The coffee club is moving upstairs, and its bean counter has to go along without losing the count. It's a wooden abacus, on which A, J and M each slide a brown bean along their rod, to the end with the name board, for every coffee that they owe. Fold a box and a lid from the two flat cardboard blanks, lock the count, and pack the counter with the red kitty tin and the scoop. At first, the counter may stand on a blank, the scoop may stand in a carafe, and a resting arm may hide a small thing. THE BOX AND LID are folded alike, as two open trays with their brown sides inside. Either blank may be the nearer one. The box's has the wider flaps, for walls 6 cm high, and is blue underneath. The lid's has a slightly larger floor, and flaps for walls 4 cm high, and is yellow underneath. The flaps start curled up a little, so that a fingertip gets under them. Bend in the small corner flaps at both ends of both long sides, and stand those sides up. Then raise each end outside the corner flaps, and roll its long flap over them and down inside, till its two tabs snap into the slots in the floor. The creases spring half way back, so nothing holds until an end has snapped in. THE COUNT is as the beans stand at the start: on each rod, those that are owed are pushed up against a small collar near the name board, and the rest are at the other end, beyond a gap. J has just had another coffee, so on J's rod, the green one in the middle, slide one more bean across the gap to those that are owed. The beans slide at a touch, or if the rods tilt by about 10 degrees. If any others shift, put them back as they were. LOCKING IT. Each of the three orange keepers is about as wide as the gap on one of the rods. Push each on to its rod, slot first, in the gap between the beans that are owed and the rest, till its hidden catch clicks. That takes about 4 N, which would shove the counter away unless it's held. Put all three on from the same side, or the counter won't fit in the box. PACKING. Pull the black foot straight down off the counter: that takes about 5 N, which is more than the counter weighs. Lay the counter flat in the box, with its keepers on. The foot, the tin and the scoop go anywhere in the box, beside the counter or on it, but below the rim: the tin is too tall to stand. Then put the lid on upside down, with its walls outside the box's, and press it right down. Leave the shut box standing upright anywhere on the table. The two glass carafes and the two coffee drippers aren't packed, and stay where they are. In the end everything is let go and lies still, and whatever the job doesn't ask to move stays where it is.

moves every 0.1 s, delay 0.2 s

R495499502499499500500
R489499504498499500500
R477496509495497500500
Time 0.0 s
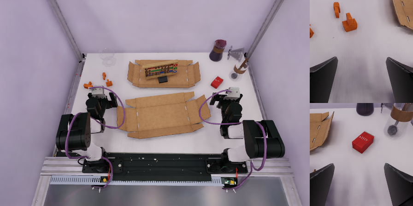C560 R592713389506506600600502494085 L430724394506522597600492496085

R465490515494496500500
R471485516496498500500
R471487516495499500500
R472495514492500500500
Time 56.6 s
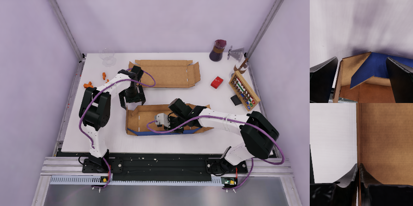C560 R516731339444583497498502600003 L466734378493599511597504525085

R498501508503503500498 L499504486494500500500
R498501508503503500498 L499503487494500500500
R498501508503503500498 L499503487494500500500
R498501508503503500498 L499503487494500500500
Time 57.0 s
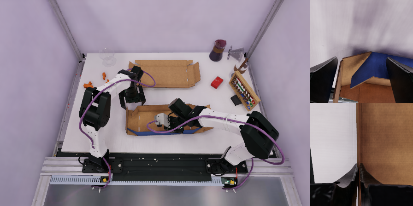C560 R516731339444583497498502600003 L466734378493599510597505525085

R498501508503503500498 L499503487495500500500
R498501508503503500498 L499503488495500500500
R498501508503503500498 L499503489495500500500
R498501508503503500498 L500503490496500500500
R498501508503503500498 L500503491496500500500
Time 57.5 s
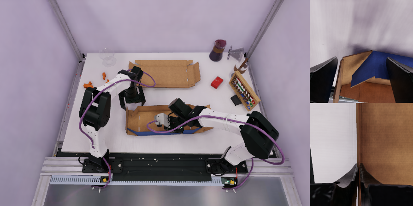C560 R516731339444583497498502600003 L466734377493599509597505525085

R498501508503503500498 L500503491496500500500
R498501508503503500498 L500503491496500500500
R498501508503503500498 L501500488495494504500
R498501508503503500498 L502498484493489508500
R498501508503503500498 L503495481492483512500
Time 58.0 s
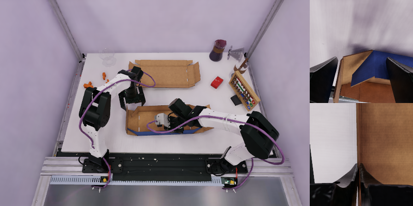C560 R516731339444583497498502600003 L466734376493599508597505525085

R498501508503503500498 L504493484492480514500
R498501508503503500498 L503494482491478515495
R498501508503503500498 L503495479489477516495
R498501508503503500498 L506495479491475512492
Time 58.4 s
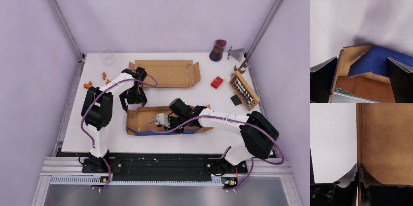C560 R516731339444583497498502600003 L467732373481598502591517537085

R498501508503503500498 L509495478491474508495
R498501508503503500498 L513495478493472503491
R498501508503503500498 L516496479494471500494
R498501508503503500498 L510500483494486498500
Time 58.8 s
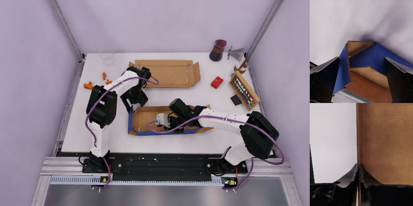C560 R516731339444583497498502600003 L468729371472596497580525555076

R498501508503503500498 L503502487494501497500
R498501508503503500498 L497503491494514495507
R498501508503503500498 L493504493495521494507
R498501508503503500498 L490504496497525492509
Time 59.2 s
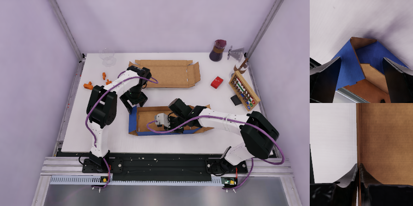C560 R516731339444583497498502600003 L468729370471596494575526560074

R498501508503503500498 L488504501500526490500
R498501508503503500498 L487506502502525487505
R498501508503503500498 L487508503503523486500
R498501508503503500498 L489510502504517483500
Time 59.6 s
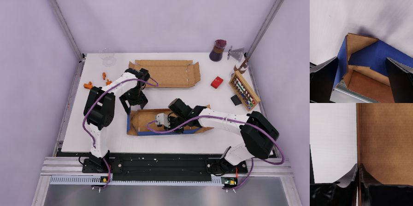C560 R516731339444583497498502600003 L467731370479598500589519542083

R498501508503503500498 L493511502504512483500
R498501508503503500498 L496512501504508483500
R498501508503503500498 L499509500502506488500
R498501508503503500498 L500510500502505489500
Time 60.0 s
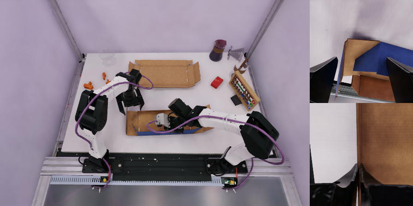C560 R516731339444583497498502600003 L464734370496600507595502532085

R498501508503503500498 L500510499502505489500
R498501508503503500498 L499512498502504486500
R498501508503503500498 L499511498502503486500
R498501508503503500498 L499509497501503490500
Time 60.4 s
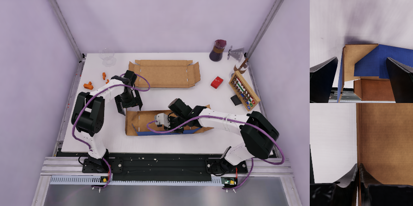C560 R516731339444583497498502600003 L464736371506599511595491529085

R498501508503503500498 L499507497500503494500
R498501508503503500498 L499505496499503497500
R498501508503503500498 L499504495498502498500
R498501508503503500498 L499503494498502499500
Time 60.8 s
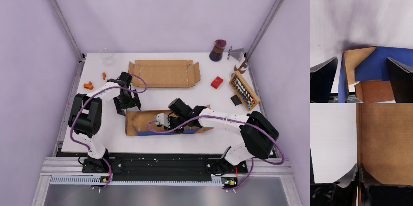C560 R516731339444583497498502600003 L464738372514598514594483528085

R498501508503503500498 L499503494498501499500
R498501508503503500498 L499503494498501499500
R498501508503503500498 L498503495
R498501508503503500498 L498503495
R498501508503503500498 L498503495
R498501508503503500498 L498503494
R498501508503503500498 L498503494498501499500
R498501508503503500498 L499503494498501499500
R498501508503503500498 L498503494497501499500
R498501508503503500498 L498503494497501499500
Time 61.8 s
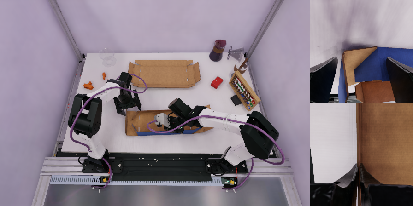C560 R516731339444583497498502600003 L464738372514598514594483528085

R498501508503503500498 L498503494497501499500
R498501508503503500498 L499503494497501499500
R498501508503503500498 L499503494497501499500
R498501508503503500498 L499503494497501499500
R498501508503503500498 L499503494497501499500
R498501508503503500498 L499503494497501499500
R498501508503503500498 L499503494497501499500
R498501508503503500498 L499503494497501499500
R498501507503503500498 L499503494
R498501508503503500498 L498502494
R498501508503503500498 L499502494
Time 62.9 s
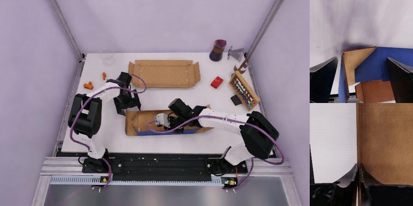C560 R516731339444583497498502600003 L464738372515598514594481528085

R498501508503503500498 L499502495
R498501508503503500498 L499502495
R498501508503503500498 L498502495
R498501508503503500498 L502500494498493501500
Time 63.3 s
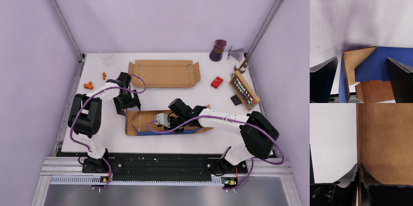C560 R516731339444583497498502600003 L464738372516598514594481527085

R498501508503503500498 L506499493498485501500
R498501508503503500498 L510497493498478501500
R498501508503503500498 L512494494498473502500
R498501508503503500498 L514491494497473506500
R498501508503503500498 L515488494495472508500
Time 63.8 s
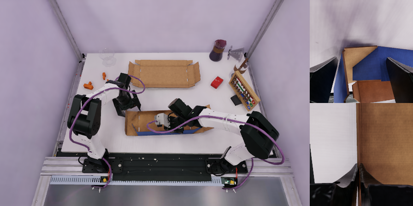C560 R516731339444583497498502600003 L465738370514598514590482540085

R498501508503503500498 L517486493493471508494
R498501508503503500498 L520484493492470506494
R498501508503503500498 L522488493490469503493
R498501508503503500498 L524493492487469499500
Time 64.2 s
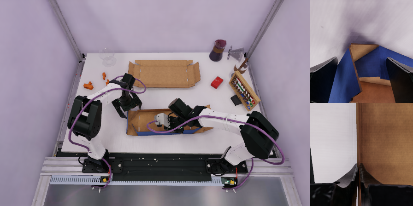C560 R516731339444583497498502600003 L465734369499599513581493558082

R498501508503503500498 L525496491486469497500
R498501508503503500498 L527498490486470495500
R498501508503503500498 L526498491489477494500
R498501508503503500498 L527498492490478493500
